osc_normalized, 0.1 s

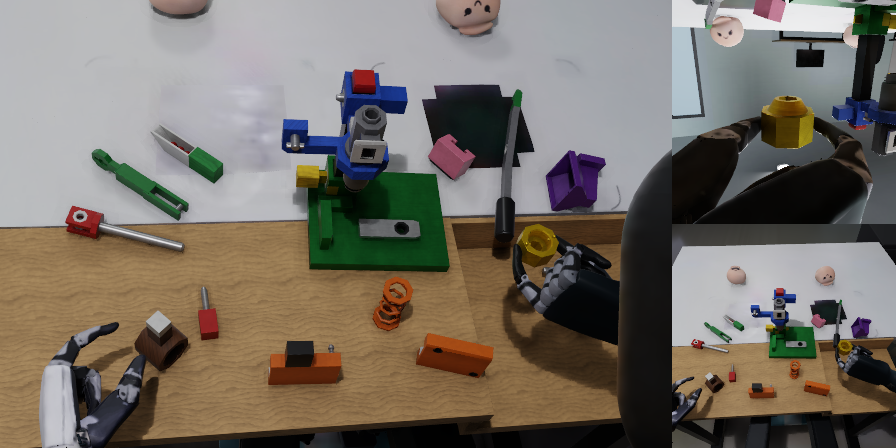R 421 -164 139, 96 26 -10, -26 97 -1, 39, tips -3 91 170, -5 148 186, -16 93 120, -33 96 122, -55 97 120. L 336 282 90, 65 -75 -11, 76 65 9, 37, tips -1 108 159, -1 167 168, 8 104 106, 27 105 107, 46 109 110. Camera 3 195 849, 53 -16 -83, -9 -99 13

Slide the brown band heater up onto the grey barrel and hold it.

[0.000, 0.000, 0.000, 0.000, 0.000, 0.000, 1.00, 0.000, 0.000, 0.000, 0.000, 0.000, 0.000, 0.000, 0.000, 0.000, 0.000, 0.000, 0.000, 0.000, 0.000, 0.000, 0.005, -0.004, 0.009, 0.087, 0.009, -0.063, 0.05, 0.000, 0.000, 0.000, 0.000, 0.000, 0.000, 0.000, 0.000, 0.000, 0.000, 0.000, 0.000, 0.000, 0.000, 0.000]
